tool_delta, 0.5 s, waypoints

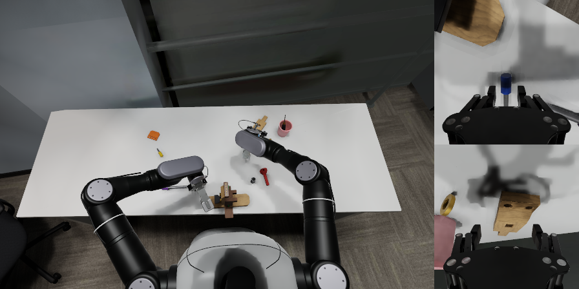R 184 1110 607, 27 77 58, -91 1 41, 65. L -113 1109 306, -1 100 2, -90 0 -44, 27. Camera 1159, -2 90 43, 100 2 0

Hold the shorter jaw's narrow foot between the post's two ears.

R505503511500499498501 L500500500501499501501
